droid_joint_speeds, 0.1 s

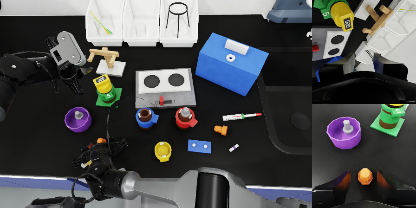R joints 82 135 -104 -51 47 -92, 205 227 33, 64 31 -70, 43 -90 -1, 51. L joints 5 79 -65 -35 44 90, 377 248 230, 67 -35 -66, 73 49 48, 34. Camera -9 4 697, 48 6 -87, 4 -100 -4

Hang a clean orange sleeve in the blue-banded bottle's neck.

[-0.04, 0.09, -0.09, 0.01, -0.03, -0.04, 0.41, 0.00, 0.00, 0.00, 0.00, 0.00, 0.00, 0.60]
